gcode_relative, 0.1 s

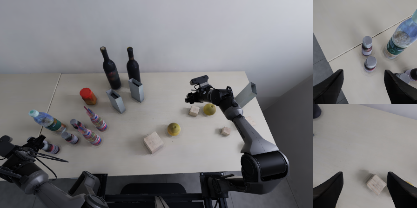R 410 -211 212, 54 19 -82, 34 -94 1, 67. L 124 515 237, 34 55 -76, 85 -52 0, 64. Camera -3 9 861, 48 -3 -88, -1 -100 2

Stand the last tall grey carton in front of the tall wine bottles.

T1 G91 G1 X1.4 Y-29.3 Z2.5 A0.1 B0.3 C-2.7 S67.6
T2 G91 G1 X0.0 Y0.0 Z0.0 A0.0 B0.0 C0.0 S65.2
